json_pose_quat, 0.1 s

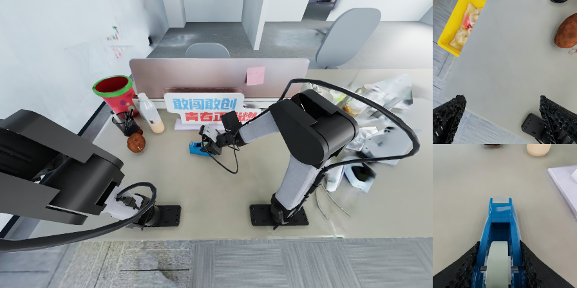R 288 55 37, 12 80 -58, 99 -15 -1, 42. L 97 473 192, 29 16 -94, 48 -88 0, 92. Camera -77 -4 558, 59 0 -81, -1 -100 0
{"right": {"position": [0.288, 0.055, 0.037], "rotation": [0.299, -0.677, -0.578, -0.344], "gripper": 0.042}, "left": {"position": [0.097, 0.473, 0.192], "rotation": [0.043, -0.955, -0.244, -0.165], "gripper": 0.092}}

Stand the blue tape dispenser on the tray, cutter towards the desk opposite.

{"right": {"position": [0.287, 0.055, 0.049], "gripper": 0.000}, "left": {"gripper": 0.093}}
